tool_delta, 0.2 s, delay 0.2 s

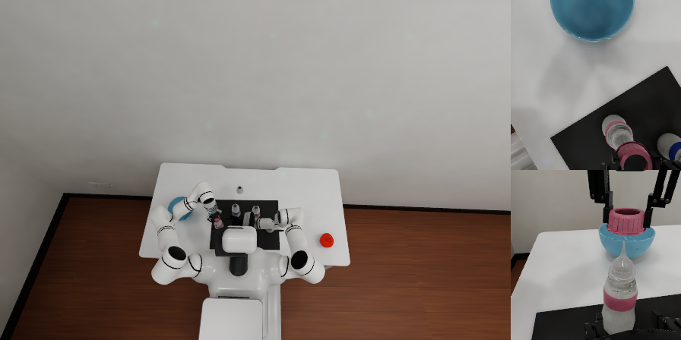R -145 1407 400, -88 47 11, 12 0 99, 61. L -197 1296 406, 1 100 0, 51 0 86, 38. Camera 1480, 1 88 47, 100 -1 0

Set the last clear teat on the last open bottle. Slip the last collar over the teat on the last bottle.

R499499544500500500501 L500500539500500500462
